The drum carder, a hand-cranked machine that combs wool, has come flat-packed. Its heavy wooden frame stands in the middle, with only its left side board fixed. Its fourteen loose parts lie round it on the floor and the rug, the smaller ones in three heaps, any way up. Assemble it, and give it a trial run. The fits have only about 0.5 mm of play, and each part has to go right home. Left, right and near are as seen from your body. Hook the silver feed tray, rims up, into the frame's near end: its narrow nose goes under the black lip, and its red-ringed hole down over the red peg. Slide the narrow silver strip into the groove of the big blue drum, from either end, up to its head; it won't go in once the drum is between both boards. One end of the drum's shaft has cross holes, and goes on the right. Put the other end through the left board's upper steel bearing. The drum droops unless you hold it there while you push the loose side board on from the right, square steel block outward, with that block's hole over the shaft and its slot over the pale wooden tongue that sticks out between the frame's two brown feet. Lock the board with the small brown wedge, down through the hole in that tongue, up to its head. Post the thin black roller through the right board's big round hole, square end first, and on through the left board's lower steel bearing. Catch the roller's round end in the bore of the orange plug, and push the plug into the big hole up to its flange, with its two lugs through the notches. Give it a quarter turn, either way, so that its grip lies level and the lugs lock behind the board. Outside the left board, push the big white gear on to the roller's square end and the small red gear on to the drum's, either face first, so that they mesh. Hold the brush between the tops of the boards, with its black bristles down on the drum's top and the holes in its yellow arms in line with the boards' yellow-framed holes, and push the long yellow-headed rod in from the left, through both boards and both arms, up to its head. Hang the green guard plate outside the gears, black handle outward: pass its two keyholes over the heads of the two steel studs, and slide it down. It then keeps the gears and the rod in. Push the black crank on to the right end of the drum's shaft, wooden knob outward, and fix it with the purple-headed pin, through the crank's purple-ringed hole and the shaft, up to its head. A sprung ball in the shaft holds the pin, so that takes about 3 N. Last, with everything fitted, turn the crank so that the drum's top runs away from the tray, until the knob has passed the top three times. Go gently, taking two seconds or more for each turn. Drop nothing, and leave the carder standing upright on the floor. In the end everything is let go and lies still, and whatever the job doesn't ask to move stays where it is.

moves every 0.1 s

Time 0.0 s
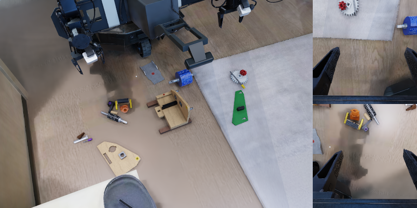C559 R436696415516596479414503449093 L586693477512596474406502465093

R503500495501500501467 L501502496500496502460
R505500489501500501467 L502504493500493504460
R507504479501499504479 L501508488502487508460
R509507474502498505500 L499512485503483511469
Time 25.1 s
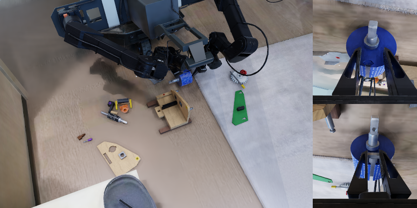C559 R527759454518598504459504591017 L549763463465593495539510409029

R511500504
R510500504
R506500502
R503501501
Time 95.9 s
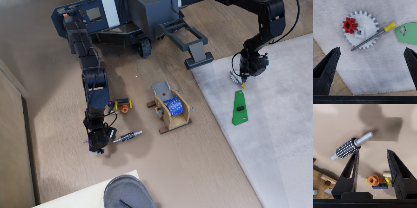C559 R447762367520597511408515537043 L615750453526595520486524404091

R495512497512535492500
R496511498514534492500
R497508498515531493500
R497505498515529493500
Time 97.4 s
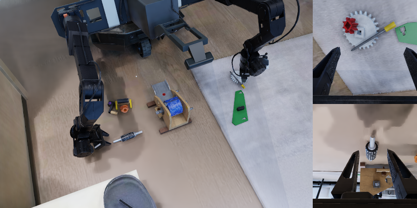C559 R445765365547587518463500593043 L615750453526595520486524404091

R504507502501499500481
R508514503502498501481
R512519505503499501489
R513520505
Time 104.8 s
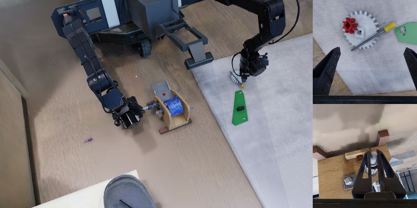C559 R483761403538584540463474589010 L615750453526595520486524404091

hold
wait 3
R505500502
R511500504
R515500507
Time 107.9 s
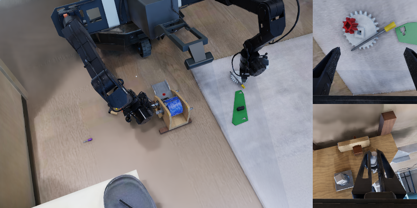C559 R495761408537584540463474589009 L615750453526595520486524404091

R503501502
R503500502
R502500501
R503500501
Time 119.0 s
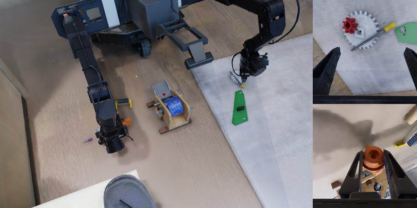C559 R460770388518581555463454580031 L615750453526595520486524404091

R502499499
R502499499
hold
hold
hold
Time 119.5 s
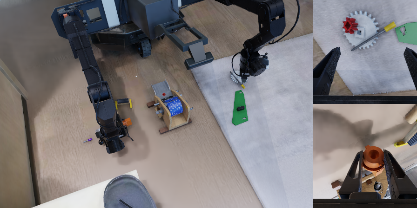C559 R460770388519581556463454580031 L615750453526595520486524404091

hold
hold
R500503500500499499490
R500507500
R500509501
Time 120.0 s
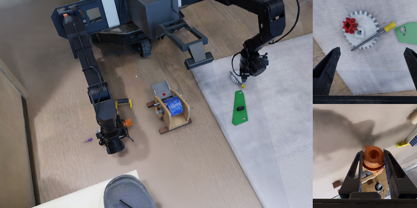C559 R461771388520581555463454581031 L615750453526595520486524404091

R499509502500499500490
R499507501
R499507501
R500504501
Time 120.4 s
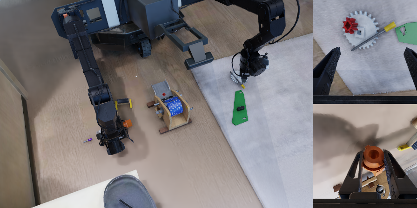C559 R460773388519581555463454580031 L615750453526595520486524404091

R500502501
hold
hold
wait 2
R500501500500499500514
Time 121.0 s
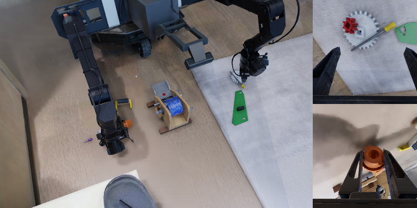C559 R461773388520581555462454580032 L615750453526595520486524404091

R500501501500499500514
R499500501500500500511
R499500501
hold
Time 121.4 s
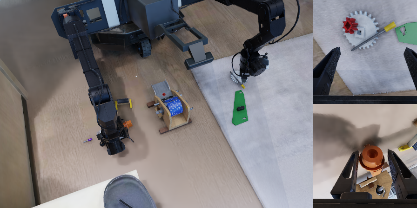C559 R461774388520581555462454580044 L615750453526595520486524404091

hold
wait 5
R498492494
R497485488
R492479482498500502500
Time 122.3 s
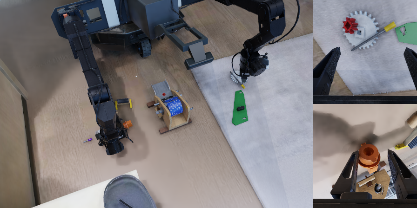C559 R459771387518581556462453580044 L615750453526595520486524404091

R489476478496500505500
R488476484493498513500
R488476492491496520500
R506472505489491516500
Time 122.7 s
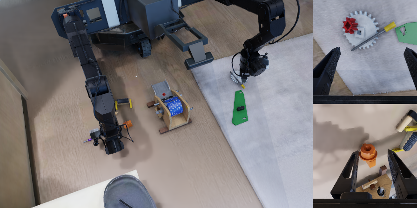C559 R454762382499588547468455583044 L615750453526595520486524404091

R522469512488487511500
R533470517488486506500
R535474517487485504500
R534487517484488505500
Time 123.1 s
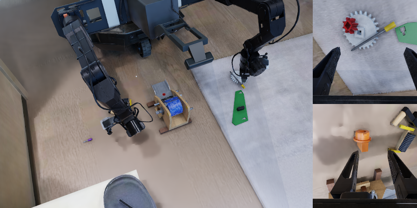C559 R464752386479594526457467584044 L615750453526595520486524404091

R533498516481491505500
R524515515480497508500
R515528516480502511500
R506528515481504510500
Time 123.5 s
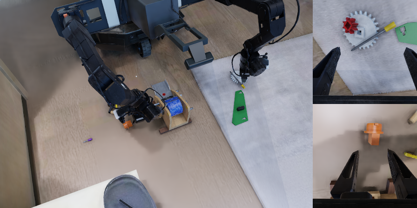C559 R471758389466594497458488590044 L615750453526595520486524404091

R503522513484505508500
R501510508489504506500
R503502504492502503500
R503499502496501501500
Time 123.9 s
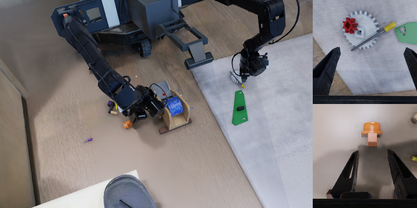C559 R472762392459590484463499593044 L615750453526595520486524404091

R502499501
hold
hold
hold
hold
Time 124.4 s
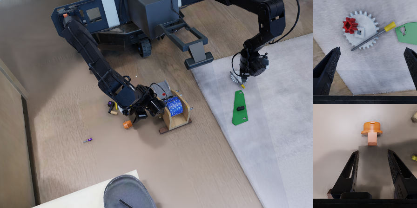C559 R472761392458590484463499593044 L615750453526595520486524404091

R497507499500500499485
R494513497501499498485
R490519496501499498491
R488521496
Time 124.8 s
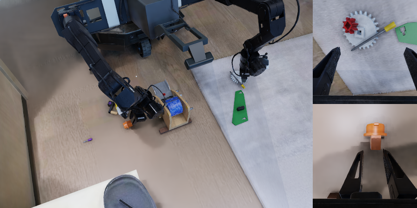C559 R470766390461591484463500593029 L615750453526595520486524404091

R490519497
R492516498
R495512497
R495510497
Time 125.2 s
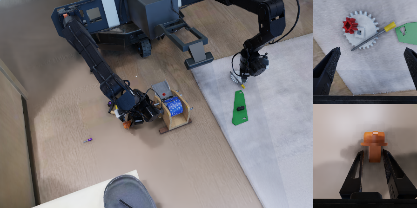C559 R467771390461591484462500593029 L615750453526595520486524404091

R497506498
R499503499
hold
hold
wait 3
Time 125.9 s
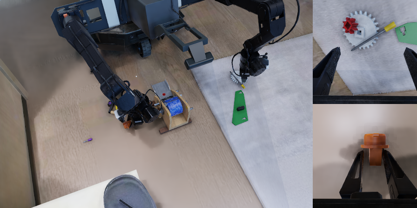C559 R467772390461591484462500593029 L615750453526595520486524404091

R500501500500500500477
R499501500500500500477
R499501500500500500488
R499500500500500500492
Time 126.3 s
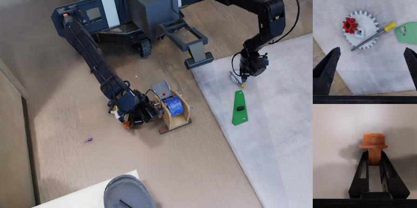C559 R467772390461591484462500593015 L615750453526595520486524404091

R499500500500500500492
R500500500499500500492
hold
hold
hold
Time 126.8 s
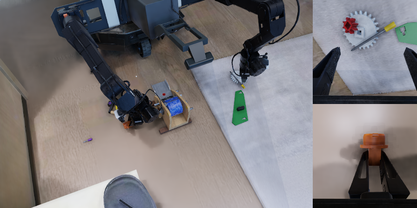C559 R467772390461591484462500593015 L615750453526595520486524404091

hold
R500491499
R501481499
R504471501503495499490
R508464502505490498490
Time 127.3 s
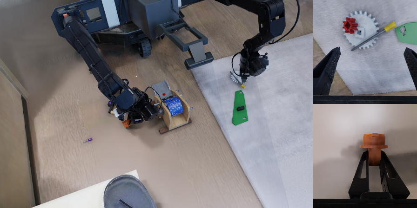C559 R467766390462591484458498591015 L615750453526595520486524404091

R510470506511479497490
R512478509515470495490
R511487509516467494490
R510490508515467494490
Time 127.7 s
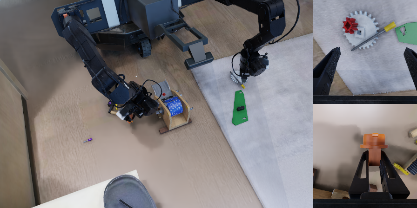C559 R471759392473596489424486563015 L615750453526595520486524404091

R507494505513467494490
R506495504511466493490
R505497503509466493490
R504499502508466493490
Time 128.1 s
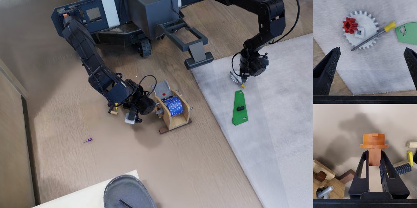C559 R474759394487599494402488515015 L615750453526595520486524404091

R504500502507466492490
R504501502506466492490
R505502504505465491490
R506504506505465491490
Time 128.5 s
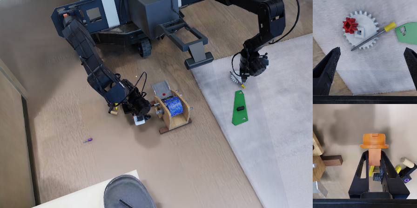C559 R477760395501600499407501464015 L615750453526595520486524404091

R506504508503465490490
R507504508502465489490
R506504511501465489490
R507504511500465489490
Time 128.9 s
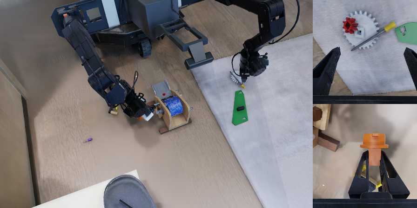C559 R481762398517598505439514422015 L615750453526595520486524404091

R508503512498465488490
R508502512498465487490
R508501514497466486490
R508500513495467486490
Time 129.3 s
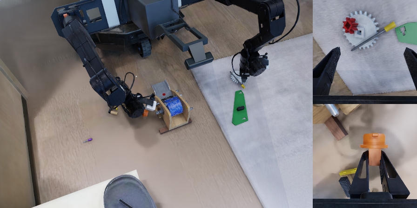C559 R485763402532594512488516402015 L615750453526595520486524404091

R507498512494469486490
R507497512493471487490
R505496509493476489490
R504495508495480490490
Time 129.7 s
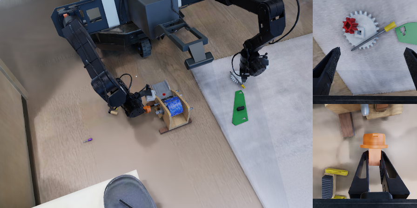C559 R488762405543589517529504404015 L615750453526595520486524404091

R502495505497487493490
R502496503497492496490
R501497503499495498490
R501498503
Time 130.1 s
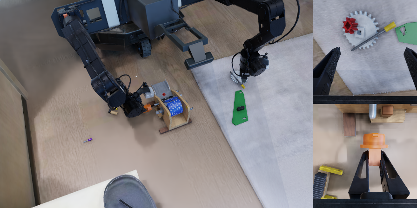C559 R488761406546587518539499408015 L615750453526595520486524404091

R501498502
R501498501
R501498501
R501498501
